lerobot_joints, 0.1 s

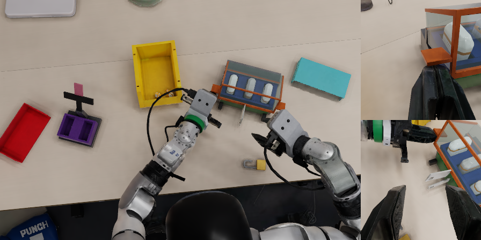R joints 2 -66 -34 -38 59 60 31, 249 -189 145, 61 51 -60, 65 -76 1, 41. L joints -55 6 -41 22 -32 23 9, 382 -110 67, 72 -62 -32, -65 -76 -1, 0. Camera 92 33 930, 26 -5 -96, -18 -98 0
{"right_j1.pos": 2.5, "right_j2.pos": -65.8, "right_j3.pos": -34.3, "right_j4.pos": -38.0, "right_j5.pos": 59.5, "right_j6.pos": 59.9, "right_j7.pos": 30.6, "right_grip.pos": 50, "left_j1.pos": -54.7, "left_j2.pos": 5.7, "left_j3.pos": -40.6, "left_j4.pos": 21.7, "left_j5.pos": -31.7, "left_j6.pos": 23.0, "left_j7.pos": 9.4, "left_grip.pos": 0}

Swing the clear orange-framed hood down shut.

{"right_j1.pos": 14.2, "right_j2.pos": -66.6, "right_j3.pos": -35.6, "right_j4.pos": -33.4, "right_j5.pos": 44.3, "right_j6.pos": 42.6, "right_j7.pos": 51.3, "right_grip.pos": 51, "left_j1.pos": -53.6, "left_j2.pos": 3.6, "left_j3.pos": -41.9, "left_j4.pos": 30.3, "left_j5.pos": -29.2, "left_j6.pos": 14.8, "left_j7.pos": 6.7, "left_grip.pos": 0}
